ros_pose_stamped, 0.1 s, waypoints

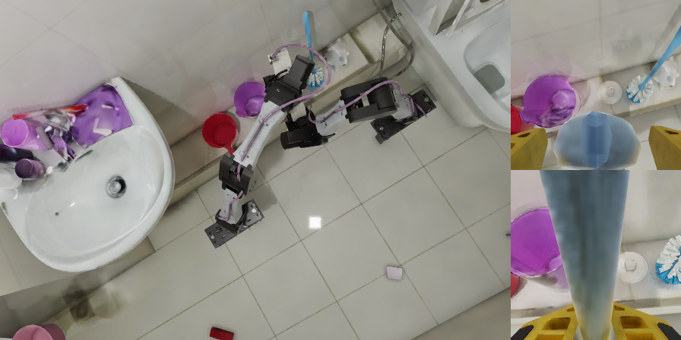R 235 -47 257, 81 -2 -58, -7 -99 -7, 13. L 297 -69 443, 58 -14 -80, -26 -97 -2, 68. Camera -105 62 1665, 16 8 -98, -53 -83 -16
right_pose: {position: {x: 0.2352, y: -0.0469, z: 0.2569}, orientation: {x: -0.888, y: 0.048, z: -0.457, w: 0.015}}
right_gripper: {position: 0.0130}
left_pose: {position: {x: 0.2966, y: -0.0687, z: 0.4435}, orientation: {x: 0.941, y: -0.128, z: 0.313, w: 0.030}}
left_gripper: {position: 0.0678}

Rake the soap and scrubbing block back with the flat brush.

right_pose: {position: {x: 0.2379, y: -0.0537, z: 0.2636}, orientation: {x: -0.881, y: 0.050, z: -0.470, w: -0.006}}
right_gripper: {position: 0.0000}
left_pose: {position: {x: 0.3008, y: -0.0700, z: 0.4266}, orientation: {x: 0.943, y: -0.133, z: 0.304, w: 0.020}}
